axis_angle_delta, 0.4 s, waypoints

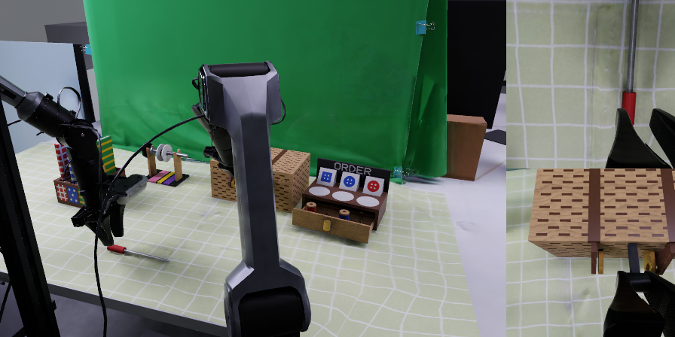R 437 -95 106, 55 -3 -83, -7 -100 0, 20. L 197 95 40, 0 -21 -98, -100 -3 1, 27. Camera -370 -413 490, 87 31 -39, 34 -94 0

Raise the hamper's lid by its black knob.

right position: 0.2 0.2 2.9; rotation: -0.17 -0.99 0.00 3.5; gripper: 1.4
left position: 2.8 0.3 6.3; rotation: 0.52 -0.84 0.16 6.6; gripper: 2.8
